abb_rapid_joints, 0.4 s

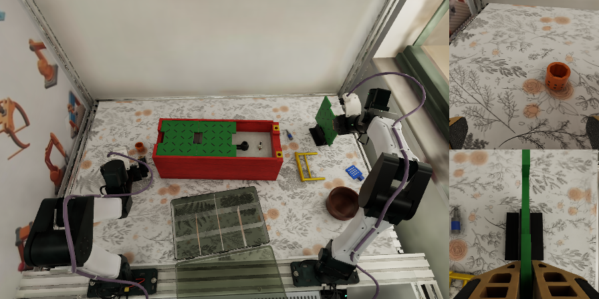R joints -21 107 86 -34 -18 -23, 467 -431 145, 62 9 -78, 14 -99 0, 6. L joints 1 90 23 41 -11 -2, 386 339 65, 88 19 -43, 20 -98 -1, 93. Camera -102 16 879, 54 -3 -84, -5 -100 1
T_ROB_R: MoveAbsJ [-21.2,106.6,86.1,-34.0,-18.4,-22.7], vmax, fine, tool0;
T_ROB_R: g_MoveTo 6.0;
T_ROB_L: MoveAbsJ [0.7,90.1,23.0,41.3,-10.6,-2.1], vmax, fine, tool0;
T_ROB_L: g_MoveTo 93.0;

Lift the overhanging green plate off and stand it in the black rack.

T_ROB_R: MoveAbsJ [-21.1,107.5,82.4,-29.6,-18.3,-22.6], vmax, fine, tool0;
T_ROB_R: g_MoveTo 0.0;
